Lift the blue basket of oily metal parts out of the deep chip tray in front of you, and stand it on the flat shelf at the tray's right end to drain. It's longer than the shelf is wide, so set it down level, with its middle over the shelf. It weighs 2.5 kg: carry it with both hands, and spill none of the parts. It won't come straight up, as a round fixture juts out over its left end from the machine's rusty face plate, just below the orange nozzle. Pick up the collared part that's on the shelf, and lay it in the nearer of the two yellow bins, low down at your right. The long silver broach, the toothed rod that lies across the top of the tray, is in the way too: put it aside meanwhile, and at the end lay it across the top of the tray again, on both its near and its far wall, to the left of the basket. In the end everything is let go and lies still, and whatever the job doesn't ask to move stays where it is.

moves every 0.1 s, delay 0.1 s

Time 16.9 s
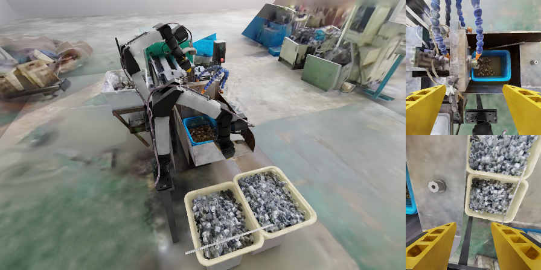C540 R527669425509599510545505411055 L478611540544588514532499405094

R512491562498506494500
R509512551498506495500
R509521531499506494500
R510520519499505494500
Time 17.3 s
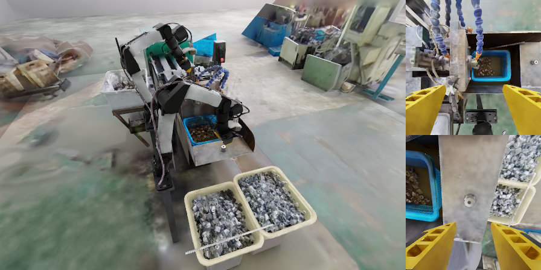C540 R528673444509599508544503410055 L478611540544588514532499405094

R507509506499504495500
R504502501498503496500
R505495500499502495500
R507493501499501494500
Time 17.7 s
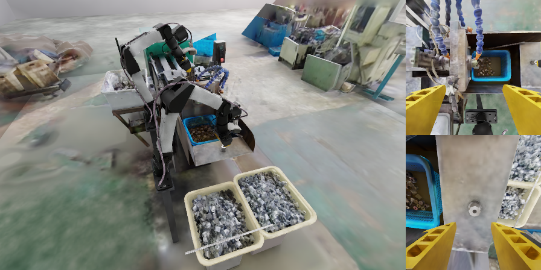C540 R528677446510599508541503409055 L478611540544588514532499405094

R506493501499500495500
R507493501499500495500
R506493501500500495500
R505493501500500496500
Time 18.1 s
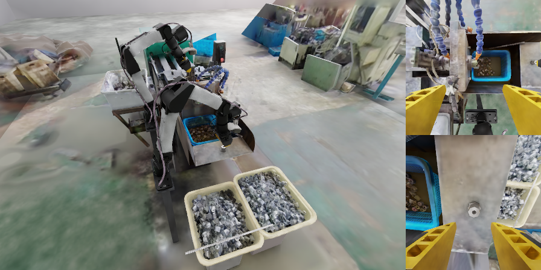C540 R529677446512599507541501409055 L478611540544588514532499405094

R503494500
R501494501
R501494501
R501495501
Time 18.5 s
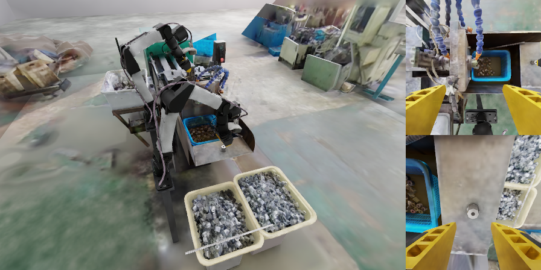C540 R529677446513599506541500409055 L478611540544588514532499405094

R501496501
R500498500
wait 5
R498506500500493500500
R497512499500486500500
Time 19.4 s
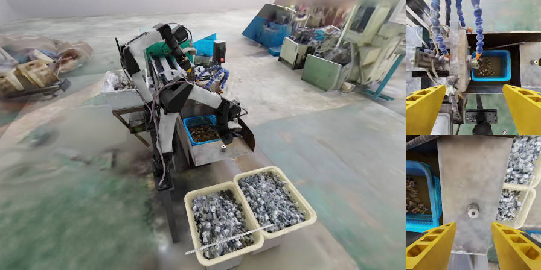C540 R530676446515599507541500409055 L478611540544588514532499405094

R496525499500482501500
R495534499500480502500
R496538500500485503500
R496542500499490505500
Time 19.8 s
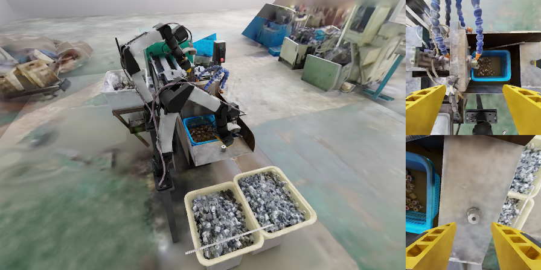C540 R530681447518598511555499417055 L478611540544588514532499405094

R494535498498494506500
R494525496498496506500
R495517497499497504460
R496515497500498504460
